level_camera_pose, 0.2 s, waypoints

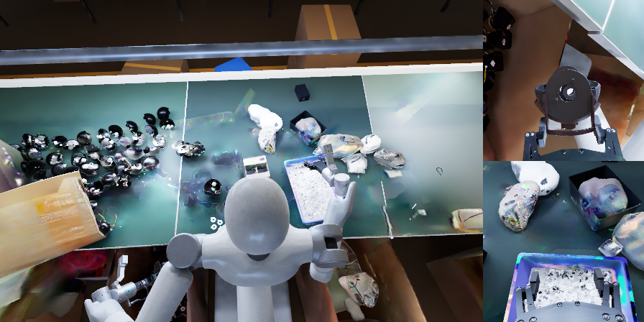R 357 1105 582, -22 59 78, 96 -1 28, 71. L -398 1247 46, 52 77 36, 66 -63 40, 59. Camera 1288, -1 89 47, 100 1 0
R589776395478559578596499528071 L401812262552577536566437540059

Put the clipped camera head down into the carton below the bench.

L400818258549581533568441543018
